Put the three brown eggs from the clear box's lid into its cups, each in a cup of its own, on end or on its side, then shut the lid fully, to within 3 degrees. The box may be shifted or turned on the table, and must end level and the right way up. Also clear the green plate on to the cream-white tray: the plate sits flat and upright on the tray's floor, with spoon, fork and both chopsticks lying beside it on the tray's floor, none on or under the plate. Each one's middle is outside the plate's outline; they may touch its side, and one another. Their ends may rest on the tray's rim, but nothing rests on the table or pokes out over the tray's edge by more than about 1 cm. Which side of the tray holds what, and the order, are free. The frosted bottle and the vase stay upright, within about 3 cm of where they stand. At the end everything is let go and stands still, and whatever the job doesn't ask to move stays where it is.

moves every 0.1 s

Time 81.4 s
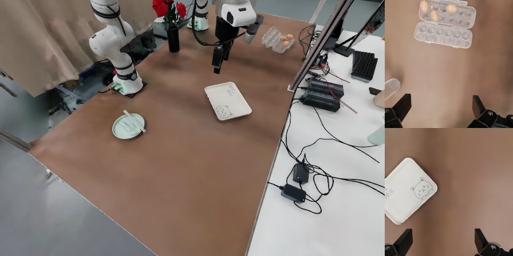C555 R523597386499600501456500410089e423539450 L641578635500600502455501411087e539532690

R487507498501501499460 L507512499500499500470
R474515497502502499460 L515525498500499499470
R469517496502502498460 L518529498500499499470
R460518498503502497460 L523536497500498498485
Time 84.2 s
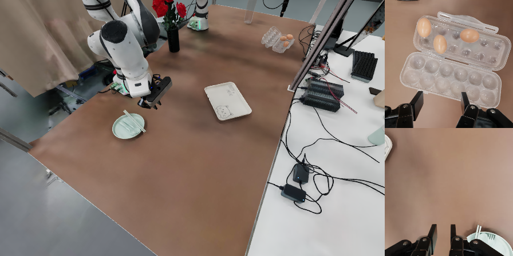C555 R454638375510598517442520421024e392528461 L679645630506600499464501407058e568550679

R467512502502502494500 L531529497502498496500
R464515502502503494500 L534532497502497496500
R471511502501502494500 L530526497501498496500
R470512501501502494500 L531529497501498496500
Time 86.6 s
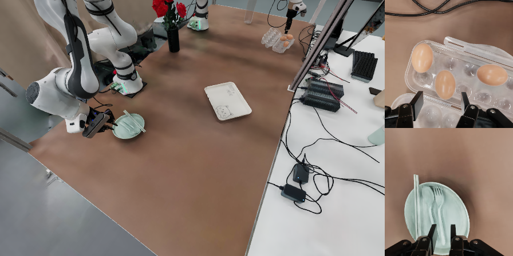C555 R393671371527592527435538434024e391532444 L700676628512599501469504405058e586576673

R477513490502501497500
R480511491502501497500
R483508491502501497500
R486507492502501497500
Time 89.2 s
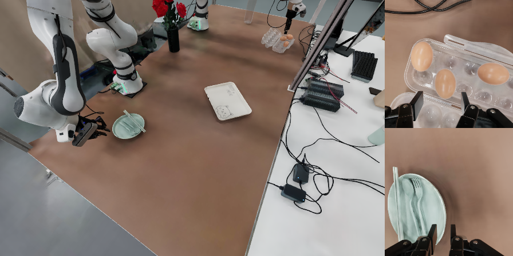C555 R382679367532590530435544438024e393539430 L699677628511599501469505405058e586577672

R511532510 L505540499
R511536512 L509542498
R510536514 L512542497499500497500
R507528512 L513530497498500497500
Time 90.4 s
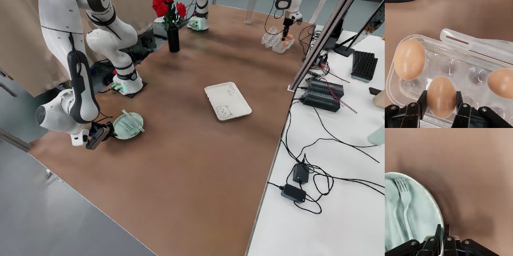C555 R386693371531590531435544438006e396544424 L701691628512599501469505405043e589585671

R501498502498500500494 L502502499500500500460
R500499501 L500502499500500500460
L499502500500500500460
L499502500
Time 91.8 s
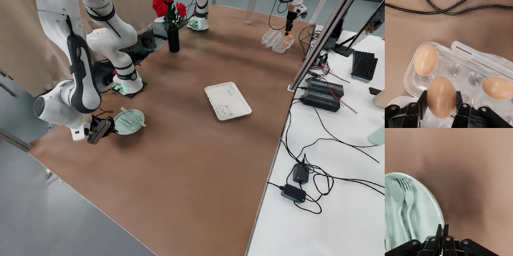C555 R392682372530591530442542430004e395537433 L703678629512599502484503401042e587580672

R549479524503492502496 L461466523498481507490
R535489521504495503497 L461479520498486507490
R532494518503495504497 L456484523498486507490
R532495515502495504497 L453484525498485507490
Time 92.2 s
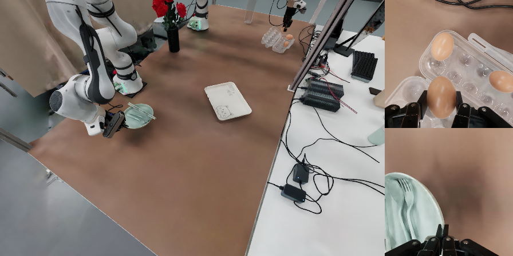C555 R404680377528590533448544426004e395534439 L698674633508600502497502400042e585573674

R537494516502494504497 L449483528498483506490
R531492513502496504497 L456482523498486505490
R533491513502496504497 L457484521497487504490
R535491514501495504497 L458486520497486504490
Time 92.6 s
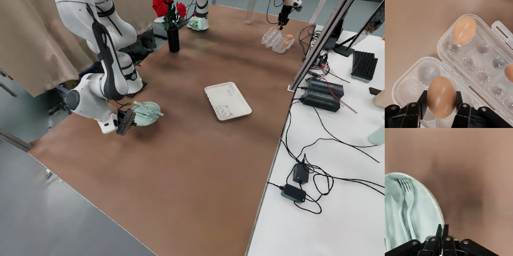C555 R416680382525590536454544423004e398534441 L689673641503600503513502401042e580564676

R539491515501494503497 L457489521497485504490
R531492513501496503497 L462489517497488504490
R533492513501496503497 L471494509497492503490
R535492514501496503497 L479499502497496502490
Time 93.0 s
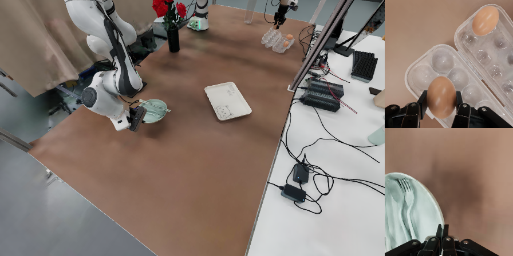C555 R426680385522590537459543419004e400533443 L683674646501600502523502403042e577560678

R541492515501495503497 L484504498498497501490
R534492512501497503497 L487503497498498501490
R537492513501497503497 L489505496
R539492513501496503497 L491507495
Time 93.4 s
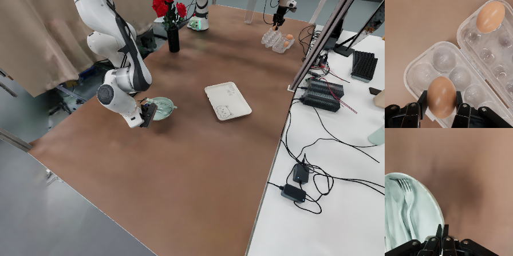C555 R437680390518590539466543416004e403533444 L682677646501600502524502403042e578560678

R544492514502496502497 L492510494
R537492510502497502497 L492508494
R540492509501497502497 L492503494
R542492508501497502497 L492498494
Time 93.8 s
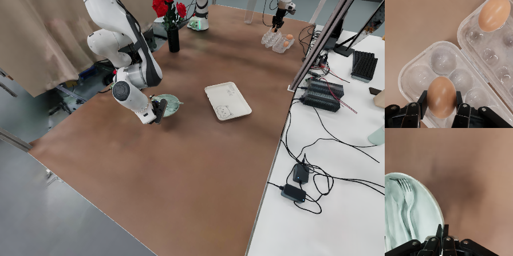C555 R447680395515590540472542414004e405533446 L682681646500600502524502403042e579562677

R548493509501496502497 L492494494
R541494507502498502497 L492493494
R543496507502498503497 L492493495
R544498508502497503497 L493493498
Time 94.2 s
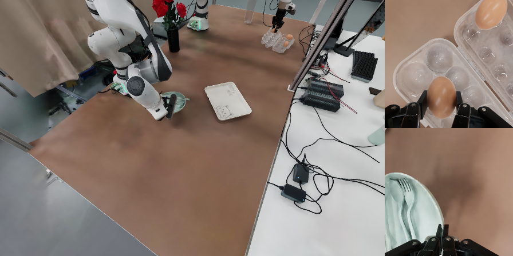C555 R458678399513591540478542412004e408534447 L681681644500600500525500403042e578562677

R549499509502496503497 L494494501
R542501506503497503497 L495495503
R544502507503497503497 L495496504
R545503508503497504497 L496498503
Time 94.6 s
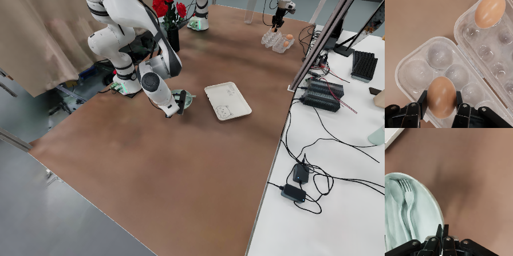C555 R469677403511591540484541410004e411535447 L681679644500600500525500403042e578560677

R550503510503496504497 L497500502
R542502508503497504497
R544502509504497504497
R545502510504496504497
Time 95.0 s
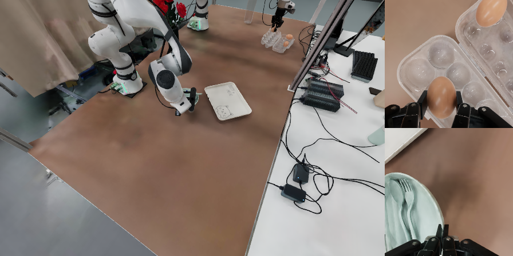C555 R480678406508591540490541409004e416536447 L680679645500600500526500403042e577560677

R550501512504495504497
R542501509504497504497
R543502510503496505497
R544502511503496505497
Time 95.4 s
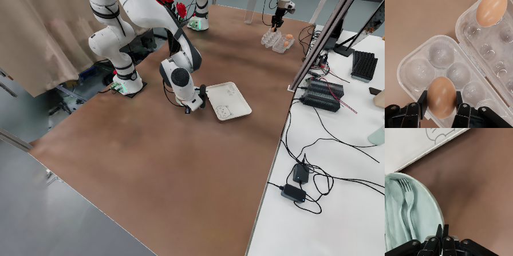C555 R491677410506591541497541409004e421539446 L680679645500600500526500403042e577560677

R549502512503495505497
R540503509503496505497
R541503509502495506497
R542504509502495506497
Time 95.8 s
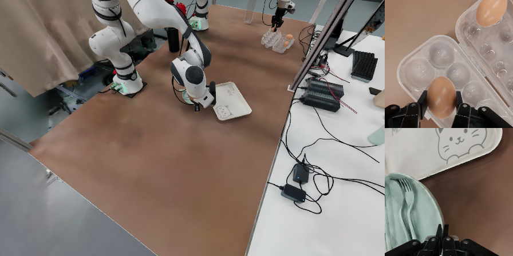C555 R503677414505591542503542409004e427542445 L680679645500600500526500403042e577560677

R546503511501494506497
R537504508501495507497
R539505509501495507497
R540505509501494507497
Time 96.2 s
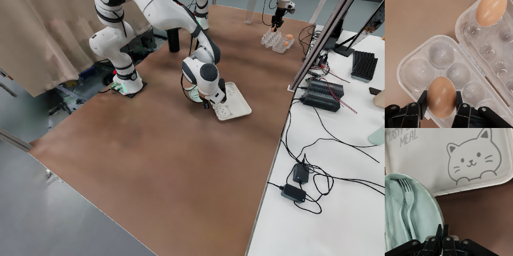C555 R513677418503590543508542410004e432545445 L680679645500600500525500403042e577560677

R545504510500493507497
R537505507500495507497
R539505508500495507497
R540506508500495507497
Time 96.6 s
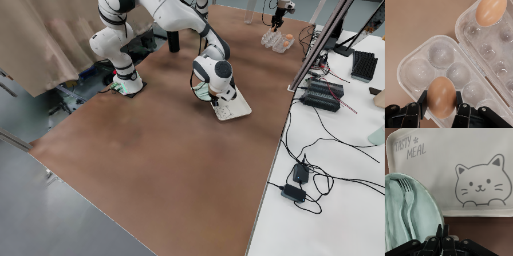C555 R524677422499590543515542411004e438550444 L680679645500600500525500403042e577560677

R545505509500494507497
R537506507500495507497
R539508508499495507497
R537510507499495507497
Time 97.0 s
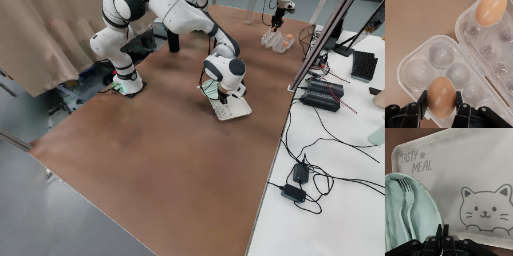C555 R537677426496590543521543412004e445558444 L680679645500600500525500403042e577560677

R537510507499495507497
R534510506499496507497
R525509503498498507497
R518513500498499507497
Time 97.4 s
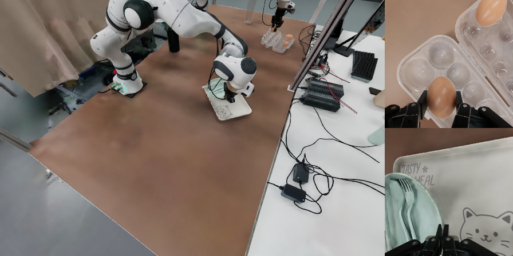C555 R545678429494590543526543414004e450564443 L680679645500600500525500403042e577560677

R513515499498499507497
R510515499498500507497
R508515500498500506497
R507514500498500506497
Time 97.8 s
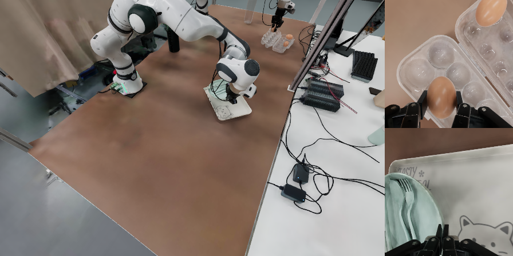C555 R548681429493590543527543414004e453569443 L680679645500600500525501403042e577560677

R507513501498500506497
R507513500498500506497
R507513500498500506497
R505511500498500507497
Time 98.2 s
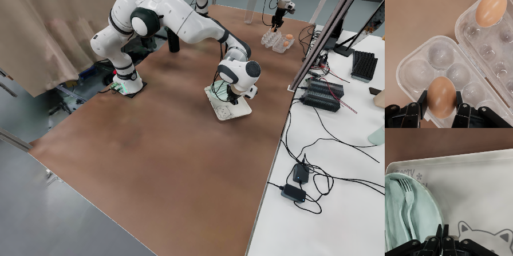C555 R550683430493590543528543414004e454571443 L680680645500600500525501403042e577560677

R503509499498500507497
R501507499498501507497
R500506499498501506497
R499505499498501506497
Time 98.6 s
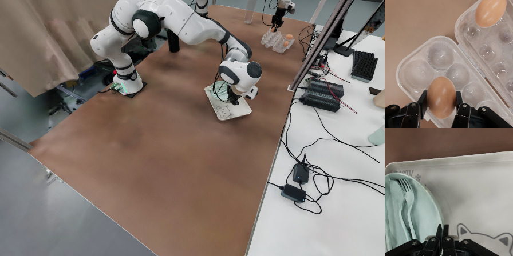C555 R551684430492590543529543414004e455573443 L680680645500600500525500403042e577560677

R499505499498501506497
R502504499499502505497
R505501498499502503497
R507498497
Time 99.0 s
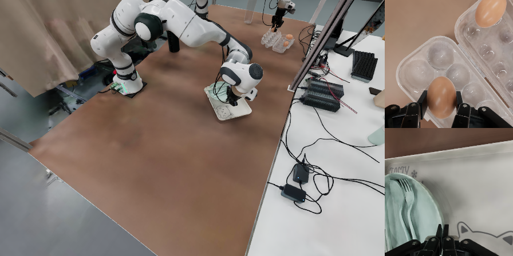C555 R550686430487590542525544414004e456576442 L680680645500600500525500403042e577560677

R505495497
R503495498
R500496499
R499498500
